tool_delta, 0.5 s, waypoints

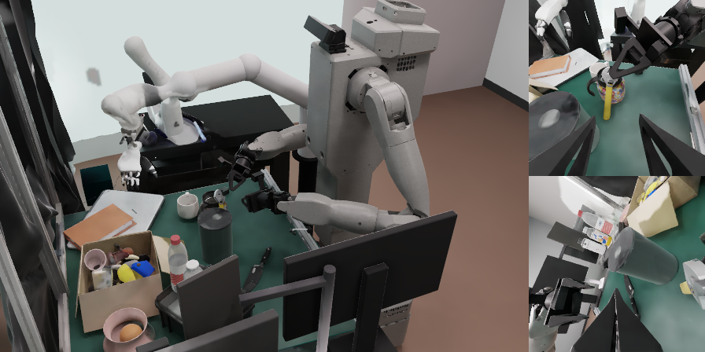R -126 1170 1624, -27 23 -93, -40 86 32, 0. L -56 1158 1542, -58 43 69, 79 7 61, 56. Camera 1388, 0 56 83, 100 0 0

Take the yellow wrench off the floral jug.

R524562447459503454500 L500500500500500500499
